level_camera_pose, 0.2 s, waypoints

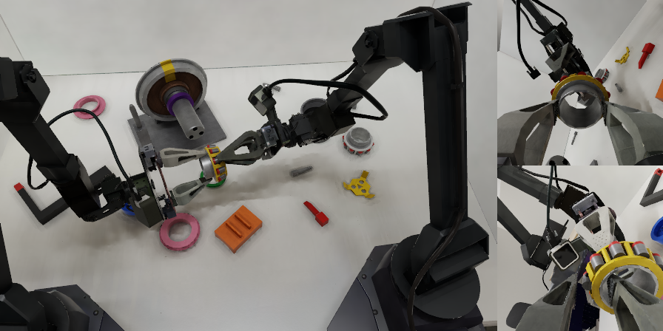R -53 548 391, -93 -2 -37, -18 90 41, 25. L -95 575 387, 92 1 39, 18 87 -46, 50. Camera 715, -1 83 56, 100 1 0
R487637348407498463482590541025 L476644347592501539518587454050

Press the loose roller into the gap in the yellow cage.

R486638349407498463482589541032 L476644347592501539518587454007
